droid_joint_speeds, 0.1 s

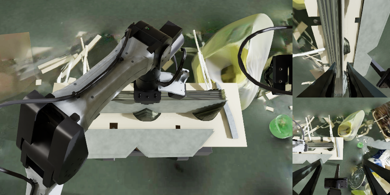R joints -12 78 99 -83 -5 -12, 282 -293 310, 48 -1 -88, 2 -100 2, 98. L joints -38 125 113 -79 -1 52, 330 -5 104, -1 2 -100, -100 1 1, 27. Camera 53 2 712, 41 -1 -91, -1 -100 1

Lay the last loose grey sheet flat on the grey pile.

[0.00, 0.00, 0.00, 0.00, 0.00, 0.00, 0.00, -0.01, -0.02, -0.34, 0.32, 0.03, 0.00, 0.73]
